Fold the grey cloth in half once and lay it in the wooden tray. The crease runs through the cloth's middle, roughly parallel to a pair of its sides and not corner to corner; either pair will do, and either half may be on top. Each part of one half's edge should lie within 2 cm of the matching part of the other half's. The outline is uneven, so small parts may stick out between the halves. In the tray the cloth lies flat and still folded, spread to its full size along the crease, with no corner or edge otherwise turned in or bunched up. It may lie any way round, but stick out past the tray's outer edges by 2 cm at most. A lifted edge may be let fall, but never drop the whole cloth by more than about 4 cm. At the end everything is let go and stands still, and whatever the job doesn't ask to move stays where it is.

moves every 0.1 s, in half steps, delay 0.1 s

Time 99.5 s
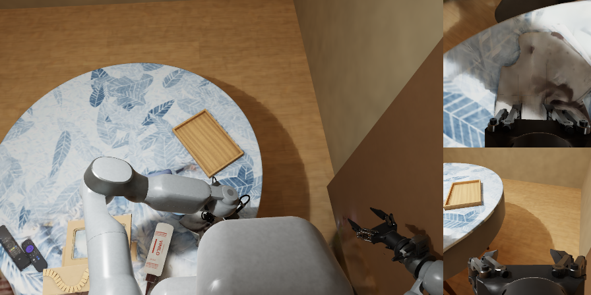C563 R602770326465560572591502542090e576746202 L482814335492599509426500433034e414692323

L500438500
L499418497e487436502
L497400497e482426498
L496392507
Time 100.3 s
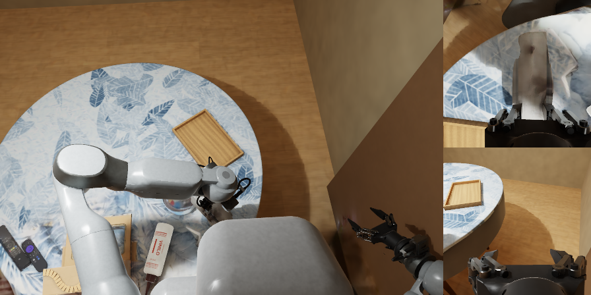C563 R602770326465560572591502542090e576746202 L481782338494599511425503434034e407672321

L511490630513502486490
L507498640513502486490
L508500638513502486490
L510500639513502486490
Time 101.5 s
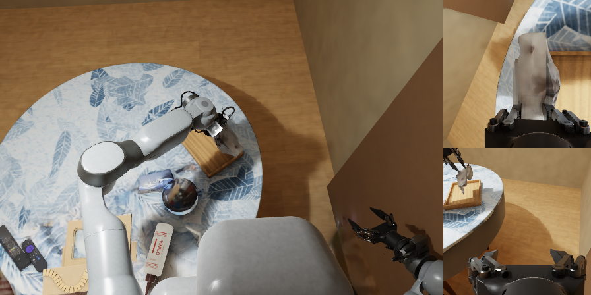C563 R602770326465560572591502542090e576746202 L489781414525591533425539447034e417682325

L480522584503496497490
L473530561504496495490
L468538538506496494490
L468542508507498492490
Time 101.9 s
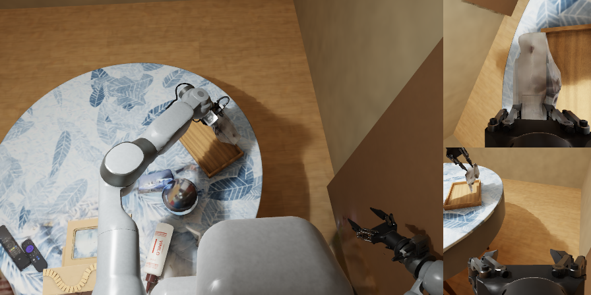C563 R602770326465560572591502542090e576746202 L486786428528589536427544448034e426689326

L469544485508500490490
L466544476508500490490
L472546469508500490490
L473538468505500491490
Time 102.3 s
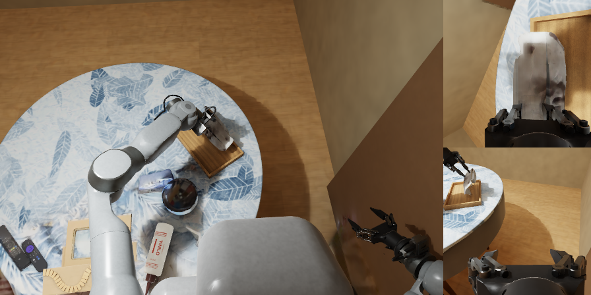C563 R602770326465560572591502542090e576746202 L478796426535584543431553451034e416693323

L469530466502502494490
L467520472e466484488
L467518472501500498490e471478492
L469516475
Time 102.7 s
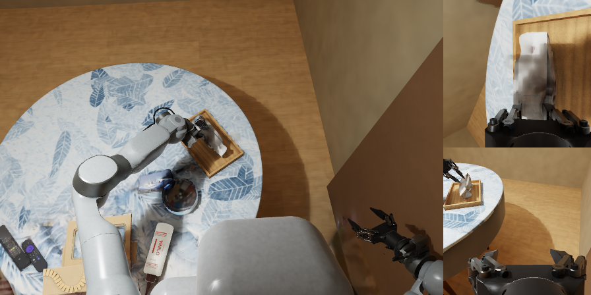C563 R602770326465560572591502542090e576746202 L473800421537582543433556452034e408694320

L470516475
L486506487
L497502495
hold
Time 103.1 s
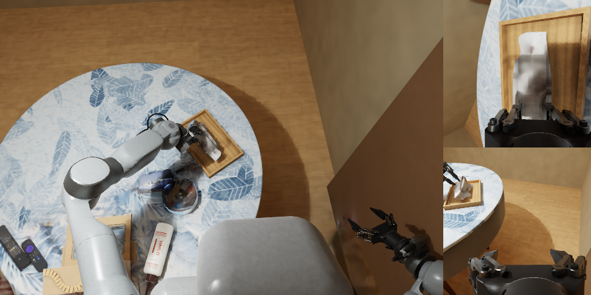C563 R602770326465560572591502542090e576746202 L468803417537582543433556451034e404692318

hold
hold
L500498500502500501517
L496498499502500501517
L493498496500500500514
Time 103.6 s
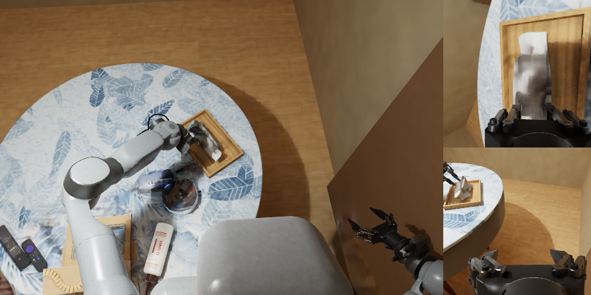C563 R602770326465560572591502542090e576746202 L468803417537582544433556452041e404692318

L491498497
L490486492e495470503
L486476487e487456500
L475454479
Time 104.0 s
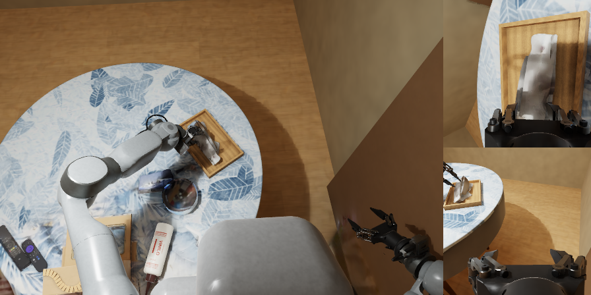C563 R602770326465560572591502542090e576746202 L467801415537582543433556452050e402689318

L470442469
L472432465
L475432462
L479444468
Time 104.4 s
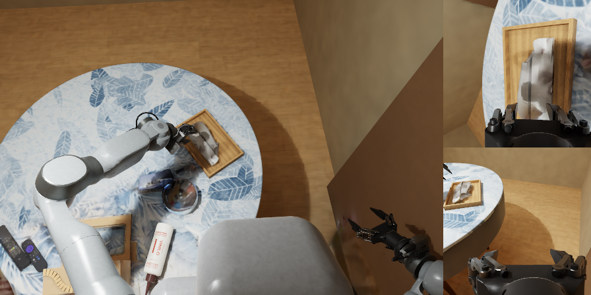C563 R602770326465560572591502542090e576746202 L461789410537582544433556452050e393679314

L484458473
L492480485
L497494495
hold
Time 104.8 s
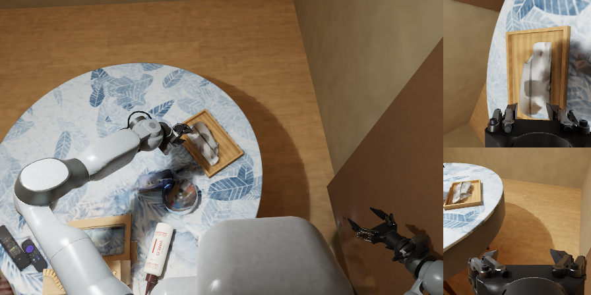C563 R602770326465560572591502542090e576746202 L458782406537582544433556452050e388674309

hold
hold
hold
hold
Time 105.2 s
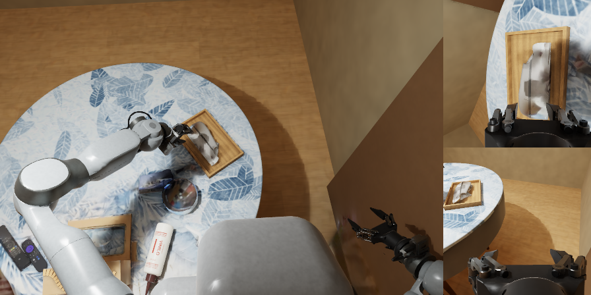C563 R602770326465560572591502542090e576746202 L458782406537582544433556452050e388674309

hold
hold
hold
hold
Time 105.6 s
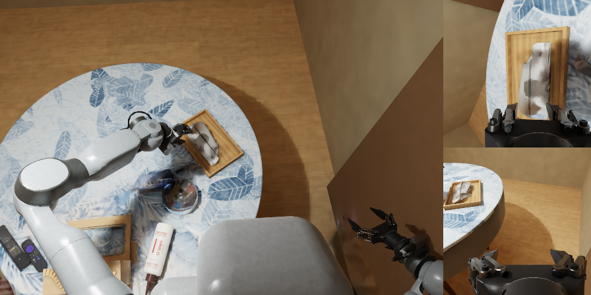C563 R602770326465560572591502542090e576746202 L458782406537582544433556452050e388674309

hold
hold
hold
hold
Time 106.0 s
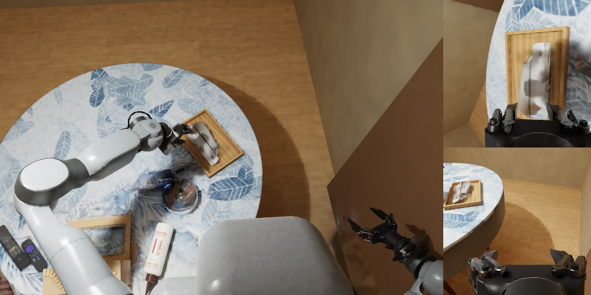C563 R602770326465560572591502542090e576746202 L458782406537582544433556452050e388674309

done
